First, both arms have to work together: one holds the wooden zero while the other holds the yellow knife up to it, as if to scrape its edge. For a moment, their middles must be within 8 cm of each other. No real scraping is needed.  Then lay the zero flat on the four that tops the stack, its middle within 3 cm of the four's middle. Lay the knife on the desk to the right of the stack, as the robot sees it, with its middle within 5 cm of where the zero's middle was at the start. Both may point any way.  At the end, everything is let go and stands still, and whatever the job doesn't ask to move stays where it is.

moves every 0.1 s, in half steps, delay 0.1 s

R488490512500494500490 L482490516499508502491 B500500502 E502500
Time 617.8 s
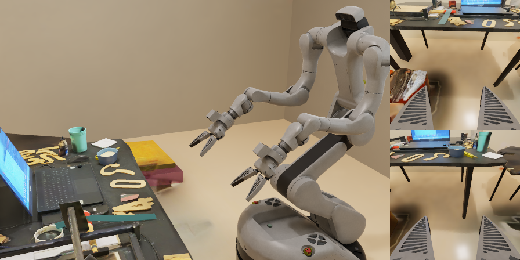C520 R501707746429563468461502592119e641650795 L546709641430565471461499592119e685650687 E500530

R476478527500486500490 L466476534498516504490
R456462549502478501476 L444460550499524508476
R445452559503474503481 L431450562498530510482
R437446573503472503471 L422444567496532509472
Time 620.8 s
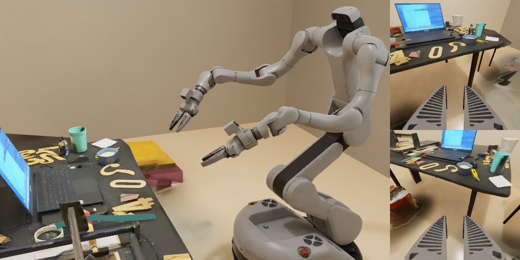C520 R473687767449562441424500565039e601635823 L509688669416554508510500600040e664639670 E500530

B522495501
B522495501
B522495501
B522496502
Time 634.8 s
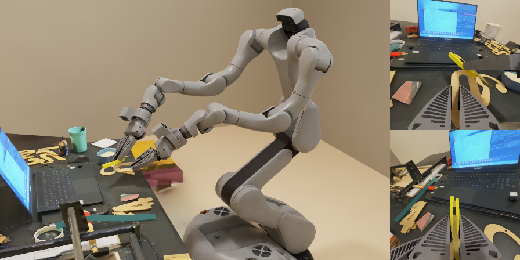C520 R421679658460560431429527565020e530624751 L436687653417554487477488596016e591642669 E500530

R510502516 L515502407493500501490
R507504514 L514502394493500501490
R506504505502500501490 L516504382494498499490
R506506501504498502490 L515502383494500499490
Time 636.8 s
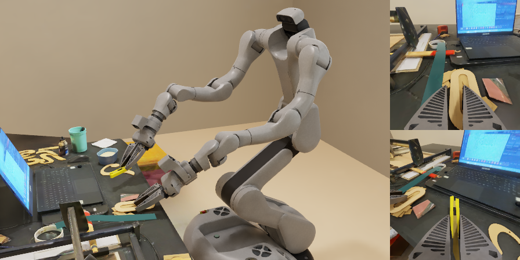C520 R428687653452563439422500563020e539631750 L447699595418554480476499597034e594631642 E500530

R498496499 L496494500
L496494500
L496494500
L496494500
L495494502
L495494502
L497494501
L497494501
L498496499
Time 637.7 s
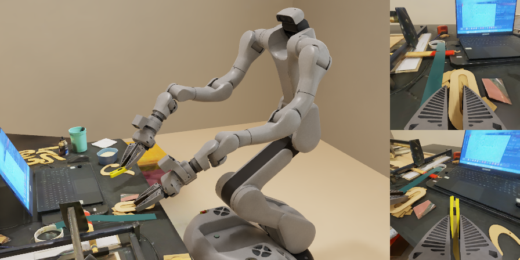C520 R428686653451563439422500562020e539631750 L447698595418554480476499597034e594631642 E500530

hold
hold
R508518488 L504482502
R517536477 L510468502
R524550472 L534458494501504498509
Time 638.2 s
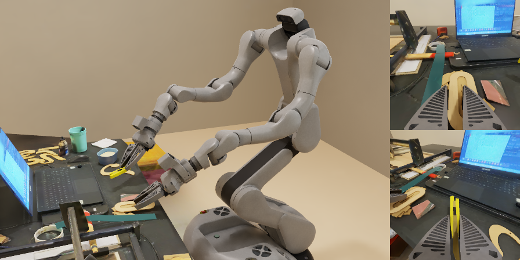C520 R428688652451562439422499563020e539631750 L447696595418553480476500597034e596632641 E500530

R523552475 L554454488501510498509
R516546485 L566450482498510499512
R509538491 L569454484498510499509
R504520495 L558466490501508498509
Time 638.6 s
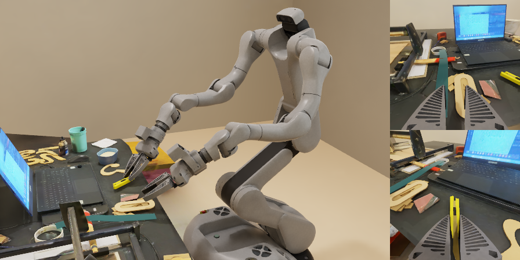C520 R431698649451563439422500563020e542631748 L457685593417553485482500598046e605632638 E500530

R502504496 L547474489501506498506
R500498496498500499523 L526486497
R500498496498500499523 L509498500
R500496496500500500521 L500502504
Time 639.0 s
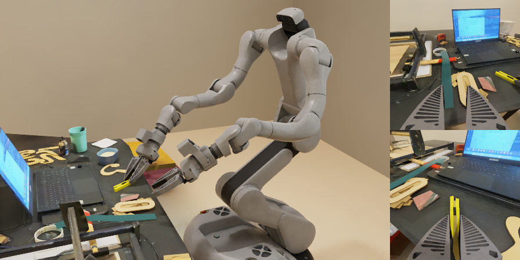C520 R432700649451563439422500563030e542631748 L464680591416554488486500599052e612632635 E500530

R500496496500500500505
R500496496
R499496497
R499496497
R499496497
R499496497
R499496497
R499496497
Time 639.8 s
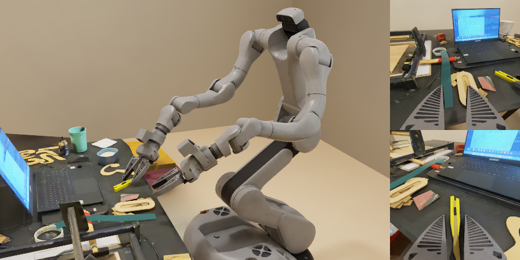C520 R432700648451563439422500563042e542631748 L464681591417554488486500599052e612632635 E500530

hold
hold
hold
R504480506
R507458512
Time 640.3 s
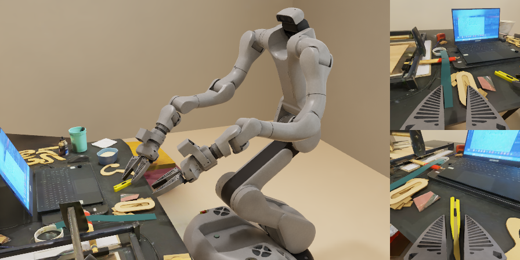C520 R432698648451563439422500563042e542631748 L464681592417554488486500599052e612632635 E500530

R507442541496500503511
R509440566494500504511
R504456571496502503513
R503470563497502501508
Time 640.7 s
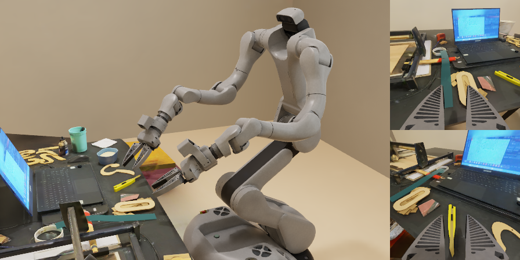C520 R433686653450560437422499562051e544636754 L464681592417554488486500599052e612632635 E500530

R503486537498500499505
R501502516
R502506505
R503506504
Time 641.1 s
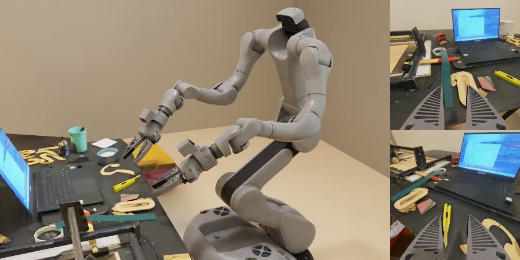C520 R433682661449559437422499563059e545639759 L464681592417554488486500599052e612632635 E500530

R503506504
R502506505
R502506505
R503506504
R503506504
R503504504
R503504504
R503506504
R503506504
R503506504
R503506504
R503506504
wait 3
